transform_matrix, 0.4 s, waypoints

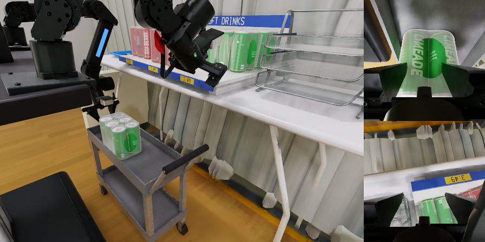R 347 -297 64, 76 17 -63, -5 98 21, 86. L 220 151 -208, 0 -57 -82, 100 3 -2, 55. Camera -86 -667 205, 61 65 -45, 73 -68 2
right matrix: -0.649 -0.055 0.759 0.347 0.122 0.977 0.174 -0.297 -0.751 0.205 -0.627 0.064; gripper: 0.086
left matrix: -0.041 0.999 -0.001 0.220 0.819 0.033 -0.573 0.151 -0.573 -0.024 -0.819 -0.208; gripper: 0.055

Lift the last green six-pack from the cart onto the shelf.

right matrix: -0.639 -0.210 0.740 0.321 0.066 0.943 0.325 -0.298 -0.766 0.257 -0.589 0.049
left matrix: -0.023 1.000 -0.007 0.227 0.787 0.014 -0.617 0.096 -0.617 -0.020 -0.787 -0.199; gripper: 0.054
